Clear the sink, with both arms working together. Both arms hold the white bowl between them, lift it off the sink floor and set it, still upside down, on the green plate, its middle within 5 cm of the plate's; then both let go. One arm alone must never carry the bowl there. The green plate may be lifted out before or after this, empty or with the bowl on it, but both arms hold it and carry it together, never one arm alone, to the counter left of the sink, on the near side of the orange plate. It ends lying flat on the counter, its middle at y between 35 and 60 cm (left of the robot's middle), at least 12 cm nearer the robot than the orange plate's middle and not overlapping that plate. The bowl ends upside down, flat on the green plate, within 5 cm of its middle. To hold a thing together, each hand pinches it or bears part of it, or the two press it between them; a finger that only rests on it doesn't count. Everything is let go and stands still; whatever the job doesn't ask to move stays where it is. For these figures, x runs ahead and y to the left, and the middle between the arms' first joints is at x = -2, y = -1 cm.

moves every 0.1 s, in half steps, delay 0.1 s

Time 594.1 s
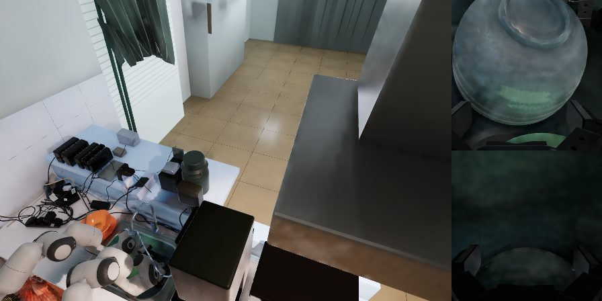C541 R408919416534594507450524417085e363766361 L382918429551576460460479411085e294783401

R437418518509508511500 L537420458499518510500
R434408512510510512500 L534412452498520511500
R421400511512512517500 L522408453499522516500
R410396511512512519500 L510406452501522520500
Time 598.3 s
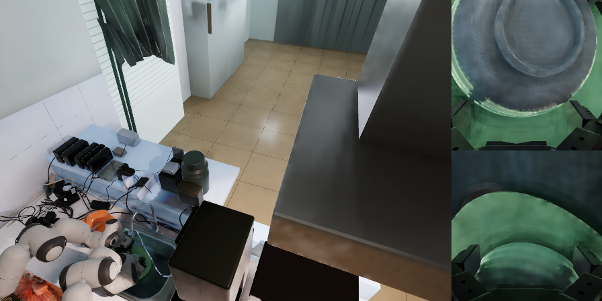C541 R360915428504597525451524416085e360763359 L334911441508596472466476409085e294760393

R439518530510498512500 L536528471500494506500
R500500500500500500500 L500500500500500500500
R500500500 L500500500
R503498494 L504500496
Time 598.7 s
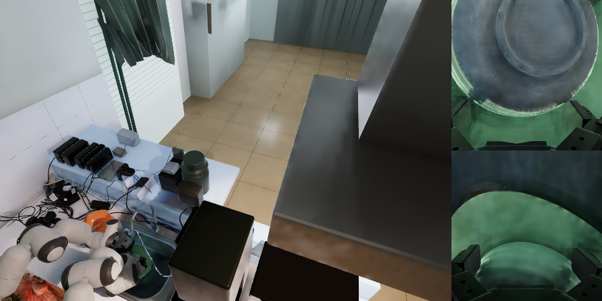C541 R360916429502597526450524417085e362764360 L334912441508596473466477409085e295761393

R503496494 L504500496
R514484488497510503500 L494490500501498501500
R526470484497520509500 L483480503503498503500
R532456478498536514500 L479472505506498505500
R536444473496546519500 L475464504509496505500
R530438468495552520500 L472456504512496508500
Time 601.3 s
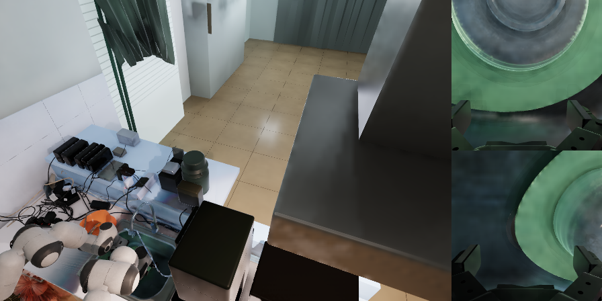C541 R376901431486596524404481521085e388752352 L325905443499600491473491404085e298752385

R482494478492506506500 L480476492506496505500
R485492481493504504500 L483478489503496506500
R492490485 L487484491
R498490487 L494492495
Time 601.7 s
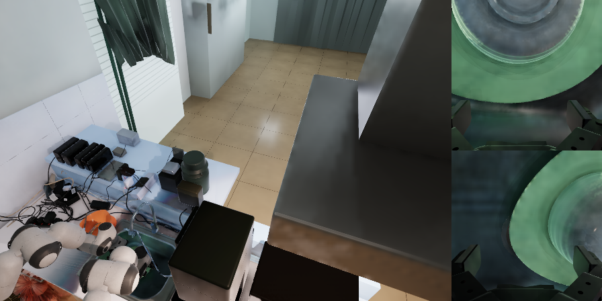C541 R374901429484596521405479525085e387752352 L323902443497600493475493403085e298749383

R501492490
R501496490 L499506501
R501498493 L500508503
L502508504
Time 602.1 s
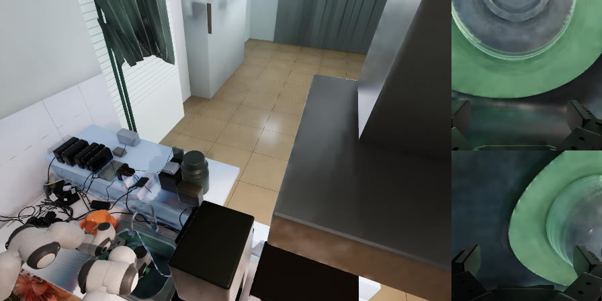C541 R374900428484597521405479525085e387751351 L323901442496600493475493403085e297748382

L502506504
R502502504 L502506504
R502502504 L502506504
R502502504 L502506504
R502502504 L502506504
R502502504 L503506506
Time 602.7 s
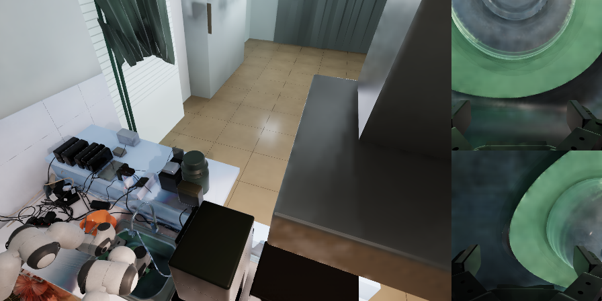C541 R374900427484597520405479525085e387750351 L323902442496600493475492403085e297748382

R502502504 L503504506
R502502504 L504502507
R502502504 L503502506
R502502504
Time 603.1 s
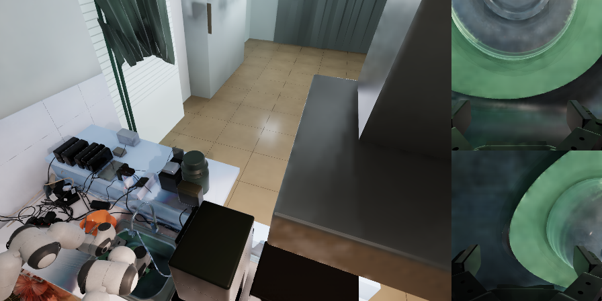C541 R374900427484597520405479525085e387750351 L323902442496600493475492403085e298749383

R502502504
R502502504
R502502504
hold
hold
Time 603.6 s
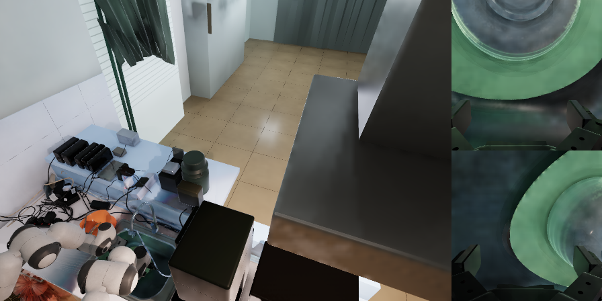C541 R374900428484597520405479525085e387750351 L323902443496600493475493403085e298749383

hold
hold
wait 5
R503526500499506507460 L500506497503500500460
R506546500498510514460 L499512499504500501460
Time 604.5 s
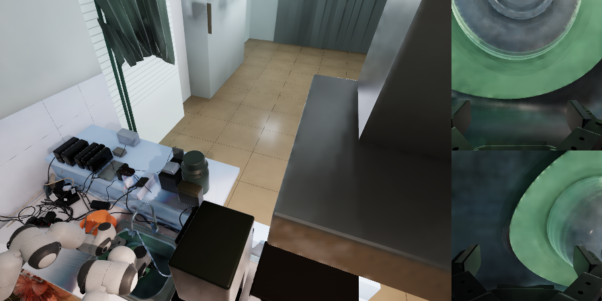C541 R374900428484597520405479525084e387751352 L323902443496600493475493403085e298749383

R507548501498510514460 L499514499504500501460
R504552504498510517461 L499518499507500501462
R500546508499510518477 L500518500510500501477
R495540511499510518487 L501518501510500501489
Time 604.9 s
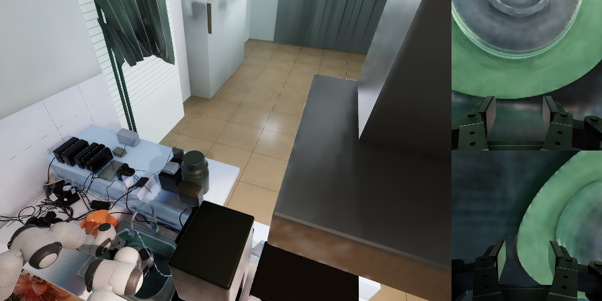C541 R375907427481596519408476529034e391756353 L322904443496600494475493403038e298750383

R492528512501508517500 L501516499507500501500
R490522510500506514500 L500514497507500501500
R488516510502504513500 L501510499507500501500
R488512510502504513500 L501510499507500501500
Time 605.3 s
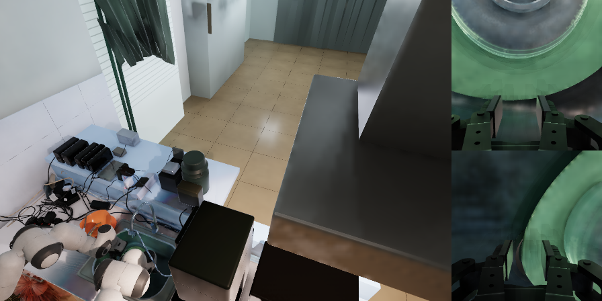C541 R375912427476595519410471533028e396762355 L322906443496600496475495403032e299751384

R488512510500502511500 L503510497507500501500
R488512510500502511500 L503510497507500501500
R489510509500502511500 L503508497507500501500
R490504507500502511500 L503506497507500501500
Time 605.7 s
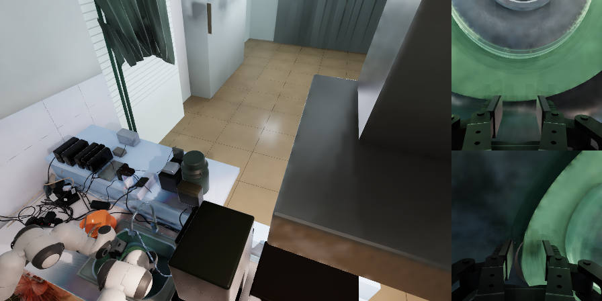C541 R375915428474595519411469533028e398765355 L322907443496600497475496403032e299752384

R492498506500502508500 L501504496507500501500
R492494506500502508500 L501502496
R492492506500502508500 L501502496
R493492504500500508500 L500500494
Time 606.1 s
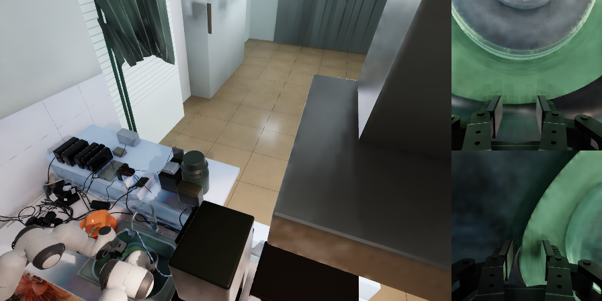C541 R374916428473594519412468534028e399767356 L323908443496600499475498403032e300753384

R494494503500500506500 L496500496
L493498499
L493498502
L496498502
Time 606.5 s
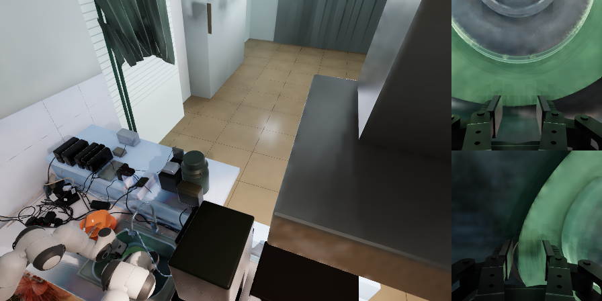C541 R374915429470593520413465534028e401767355 L323908443495600500475499403032e301753383

hold
hold
hold
hold
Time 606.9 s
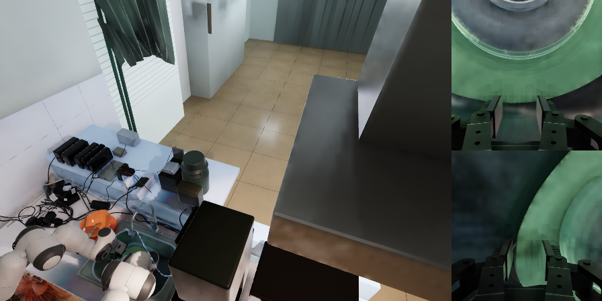C541 R373915428470593520413465534028e401767355 L322908443495600500475499403032e301753383

hold
R501500499500500500472
R501502499500500500472
R508502497500500500475
R515504490499500499482
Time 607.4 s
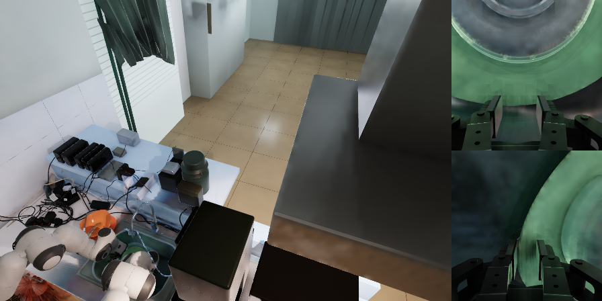C541 R373915429470593520413464534018e402767355 L322908443495600500475499403032e301753383

R524504484499500499482 L500500500
R530504479499500499482 L497500500
R539504473 L497510500
R546504469 L494518500
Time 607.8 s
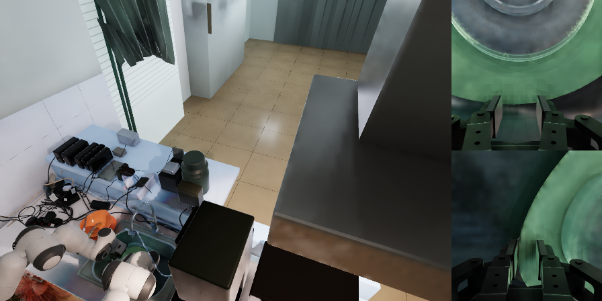C541 R374915429469593520413464535017e402767354 L322908443495600500475499403032e301753383

R543504469 L496530502
R534504469 L496540502
R526504472 L497542503
R515504475 L502542504
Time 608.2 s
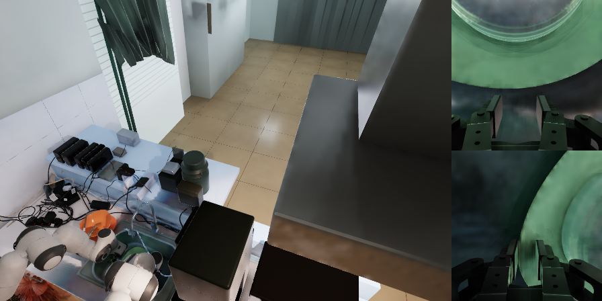C541 R378915428469593520414464535017e405767353 L321910442494600500475499403032e301754384

R511504477 L504540507
R509504478 L509536511
R509504478 L510534515
R504502481 L510532515
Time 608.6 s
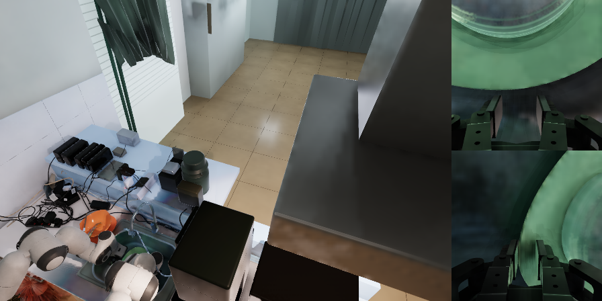C541 R379915428469593520414464535017e405767353 L321914441494600501474499403032e302756385

R498502484 L513532515498498496500
R498502484 L512528514498498496500
R498502484 L510524515500498494500
R498502484 L509520514
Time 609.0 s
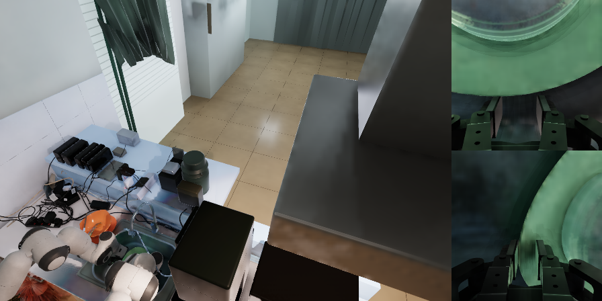C541 R379915428469593520414464535017e405767353 L321916441494600500474499403032e303758385

R498502484 L506516514
R498502484 L506516514
R498502484 L507516512
R498502484 L506514511
